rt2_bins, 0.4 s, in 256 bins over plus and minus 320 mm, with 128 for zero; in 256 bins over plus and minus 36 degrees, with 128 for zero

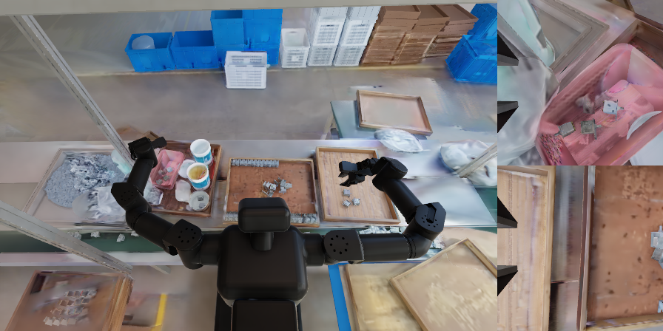R 420 -435 215, 17 34 -93, 98 -2 17, 39. L 535 629 229, 20 34 -92, -75 -55 -37, 38. Camera -198 20 1274, 56 3 -83, 1 -100 -2

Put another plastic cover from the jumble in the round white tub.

0 128 128 128 128 128 128 164 145 74 124 114 138 87 164
